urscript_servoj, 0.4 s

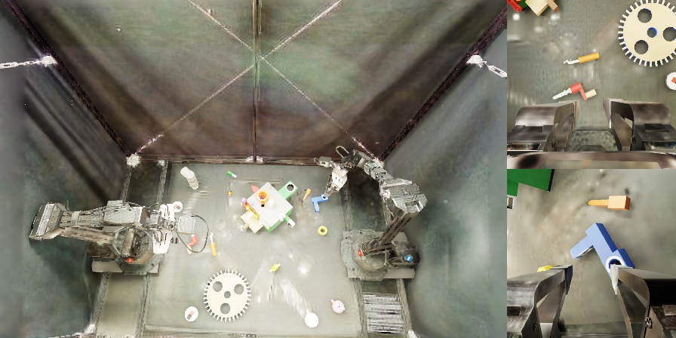R joints -81 10 29 31 74 -67, 253 -318 75, -39 42 -82, 77 -34 -54, 37. L joints 0 -38 27 0 84 0, 2 254 275, 0 -29 -96, -100 0 0, 24. Camera -223 0 1250, 44 0 -90, 2 -100 1
servoj([-1.4068, 0.1822, 0.5013, 0.5356, 1.2895, -1.1645]) # right
rq_move(90) # right
servoj([-0.0047, -0.6610, 0.4661, -0.0038, 1.4595, -0.0061]) # left
rq_move(148) # left

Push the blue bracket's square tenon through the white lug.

servoj([-1.6180, 0.2921, 0.6185, 0.7840, 1.2884, -2.0093]) # right
rq_move(88) # right
rq_move(149) # left
